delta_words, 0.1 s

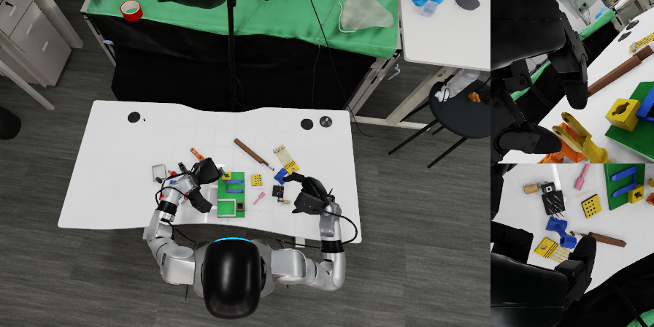R 146 912 229, -70 70 -11, -25 -9 96, 93, tips -4 29 133, -7 141 128, -42 45 65. L -144 1000 338, -15 87 48, -95 0 -30, 35, tips 13 -63 127, 12 -105 132, -36 -43 60. Camera 1091, 0 93 36, 100 0 0

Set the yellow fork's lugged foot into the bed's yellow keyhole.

R right 0 tipaway 0 open 4t500500500i500499500 L left 3 down 18 away 8 ccw 1 close 2t500499500i500501500
